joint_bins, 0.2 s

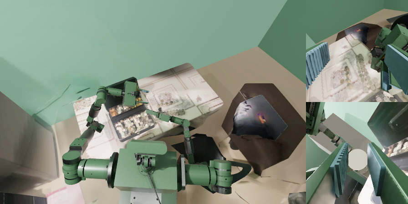R joints 115 -92 -102 -95 91 63 -6, 420 26 230, 19 97 17, 59 3 -81, 23. L joints -138 -86 119 -120 -67 84 24, 462 37 344, 13 -92 -38, -96 -2 -30, 70. Camera -160 -31 1245, 54 2 -84, 6 -100 1

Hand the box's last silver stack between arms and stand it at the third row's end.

170 164 91 130 98 168 97 0 128 128 128 128 128 128 128 207
